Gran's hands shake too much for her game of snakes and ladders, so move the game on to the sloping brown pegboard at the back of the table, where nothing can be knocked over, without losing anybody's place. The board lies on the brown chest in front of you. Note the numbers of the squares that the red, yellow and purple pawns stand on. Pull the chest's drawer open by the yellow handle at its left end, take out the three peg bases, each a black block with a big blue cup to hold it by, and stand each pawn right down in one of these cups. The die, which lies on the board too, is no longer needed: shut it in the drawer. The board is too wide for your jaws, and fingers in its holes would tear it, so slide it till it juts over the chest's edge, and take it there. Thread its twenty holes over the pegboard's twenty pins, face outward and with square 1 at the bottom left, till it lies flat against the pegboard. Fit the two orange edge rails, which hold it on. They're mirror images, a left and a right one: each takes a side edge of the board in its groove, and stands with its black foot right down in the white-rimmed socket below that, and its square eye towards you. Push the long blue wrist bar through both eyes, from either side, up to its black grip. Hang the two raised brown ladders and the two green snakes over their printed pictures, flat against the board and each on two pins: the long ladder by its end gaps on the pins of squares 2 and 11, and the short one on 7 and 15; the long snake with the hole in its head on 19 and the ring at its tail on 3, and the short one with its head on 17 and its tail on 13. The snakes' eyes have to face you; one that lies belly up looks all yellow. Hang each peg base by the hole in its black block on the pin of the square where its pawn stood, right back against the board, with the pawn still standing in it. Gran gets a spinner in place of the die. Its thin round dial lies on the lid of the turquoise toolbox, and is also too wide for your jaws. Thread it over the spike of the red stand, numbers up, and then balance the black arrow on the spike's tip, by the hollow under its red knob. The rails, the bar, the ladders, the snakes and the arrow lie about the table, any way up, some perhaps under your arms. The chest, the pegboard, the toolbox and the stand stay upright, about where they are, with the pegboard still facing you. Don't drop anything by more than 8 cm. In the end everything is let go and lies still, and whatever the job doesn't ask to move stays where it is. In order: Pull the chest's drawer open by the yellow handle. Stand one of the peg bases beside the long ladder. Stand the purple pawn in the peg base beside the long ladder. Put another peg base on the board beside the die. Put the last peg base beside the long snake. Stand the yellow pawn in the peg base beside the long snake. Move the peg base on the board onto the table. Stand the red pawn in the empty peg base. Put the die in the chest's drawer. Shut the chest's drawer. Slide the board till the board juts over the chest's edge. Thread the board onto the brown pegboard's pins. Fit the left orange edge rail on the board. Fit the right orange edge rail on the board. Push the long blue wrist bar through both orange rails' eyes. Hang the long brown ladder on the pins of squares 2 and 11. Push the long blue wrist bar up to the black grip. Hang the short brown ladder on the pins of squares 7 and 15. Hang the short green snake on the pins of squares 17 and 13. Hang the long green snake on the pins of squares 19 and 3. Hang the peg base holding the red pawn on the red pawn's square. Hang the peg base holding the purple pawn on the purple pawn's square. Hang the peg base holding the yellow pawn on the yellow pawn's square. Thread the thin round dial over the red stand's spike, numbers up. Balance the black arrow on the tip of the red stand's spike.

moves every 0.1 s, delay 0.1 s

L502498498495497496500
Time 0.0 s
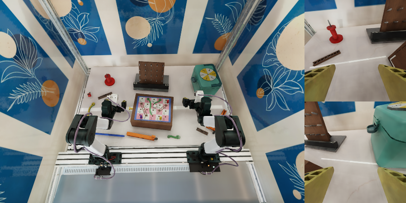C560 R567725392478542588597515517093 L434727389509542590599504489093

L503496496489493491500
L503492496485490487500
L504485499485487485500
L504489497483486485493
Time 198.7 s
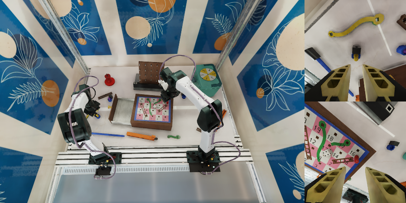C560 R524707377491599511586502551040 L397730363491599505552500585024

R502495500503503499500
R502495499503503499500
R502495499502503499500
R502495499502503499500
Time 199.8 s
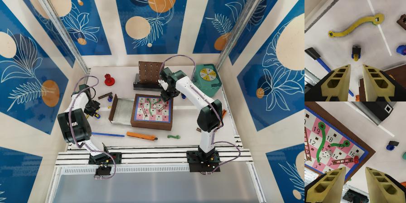C560 R524708377491599512587502550040 L397730363491599505552500585024

R501495498
R501495498
R501495498
R497501504504500501490
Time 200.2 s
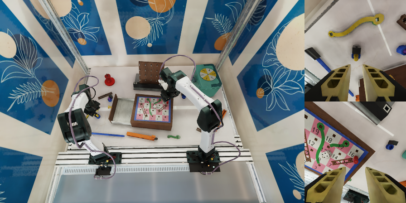C560 R524707377492599512587501549040 L397730363491599505552500585024

R494507509506500503490
R494507509506500503495
R495508508505500503500
R496506508505500503500
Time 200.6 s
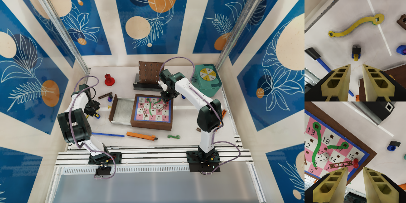C560 R524711378492599513587501549031 L397730363491599505552500585024

R497506506504500502500
R499505503503500502500
R500503501502500501500
R501503499
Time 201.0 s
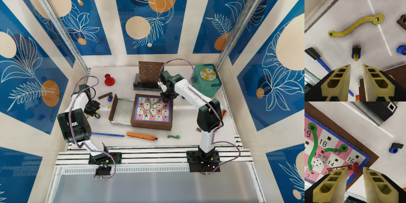C560 R523715379491599514587501549031 L397730363491599505552500585024

R502502499501500500500
R502503498
R502502498500500500500
R502501499
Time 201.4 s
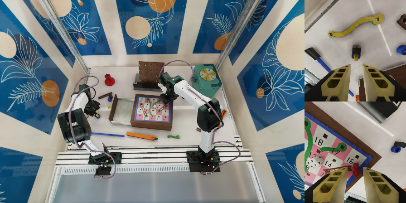C560 R524718378492599513587501549031 L397730363491599505552500585024

R501497500
R501497500
R501497500
R501497500
R501497500
R501497500
R501497500
R501497500
R500496501
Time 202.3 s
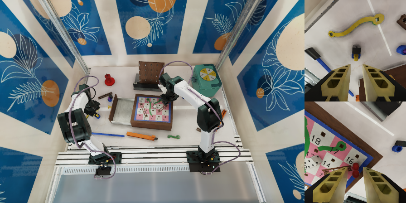C560 R524719377493599512587501549031 L397730363491599505552500585024

R500496501
R500495501
R500495501
R500495501
R500495501
R500495501
R500495501
R500496501
R500498501
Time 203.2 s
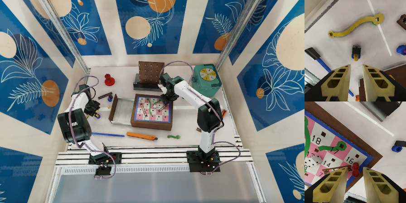C560 R524718377492599512587501549031 L397730363491599505552500585024

hold
hold
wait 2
R500500500500499500469
R500500500500499500469
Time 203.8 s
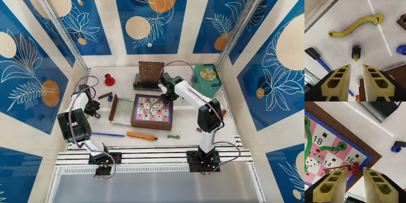C560 R524718377492599513587501549031 L397730363491599505552500585024

R500500500500500500488
R500500500500500500488
R500500500500500500488
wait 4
R500489500
R500479500
R508466507500501500490
R516457512500503500490
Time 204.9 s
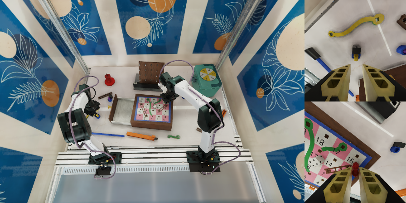C560 R524715378491598515587501549012 L397730363491599505552500585024

R528473516497504499490
R538496517494505498490
R541516516491505497490
R528519510491502497490
